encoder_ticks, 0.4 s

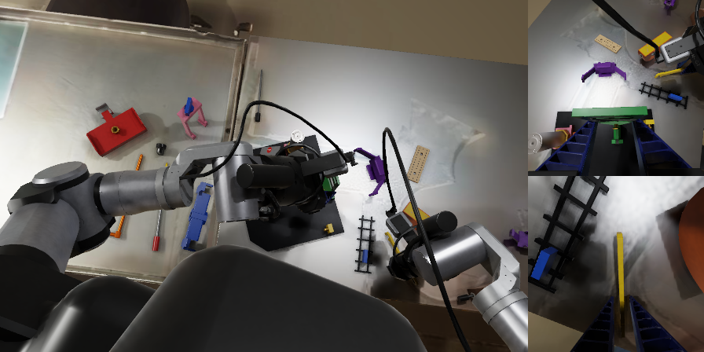R joints -35 -58 61 -92 -55 62 -92, 287 -301 16, 3 2 -100, 74 -67 1, 22. L joints -33 30 -49 -111 28 58 79, 365 -63 174, 40 -58 -71, -83 -56 -1, 44. Camera 140 -1 973, 23 9 -97, 35 -94 0
1646,1392,2747,1002,1426,2751,999,22,1669,2391,1494,781,2371,2709,2943,44

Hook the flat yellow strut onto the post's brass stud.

1645,1394,2746,1007,1421,2755,999,0,1669,2391,1494,781,2371,2709,2943,0
